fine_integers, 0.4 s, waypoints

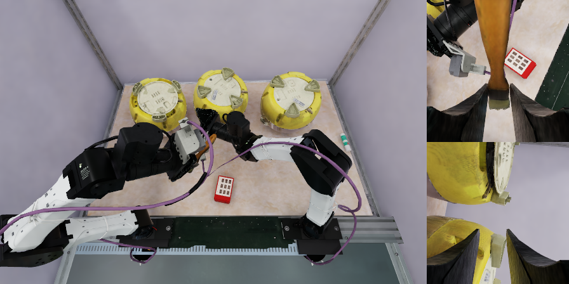R 381 101 213, 45 89 -8, 0 9 100, 30. L 135 92 331, 43 -72 -54, -89 -43 -14, 24. Camera -109 19 852, 50 3 -87, 1 -100 -4
38086,10117,21287,4473,20424,18587,2973,13534,9222,33098,20264,-13826,12143,2426

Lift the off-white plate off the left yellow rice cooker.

39463,12747,21988,3903,19834,18749,2961,13525,9243,33304,20168,-13692,12350,0
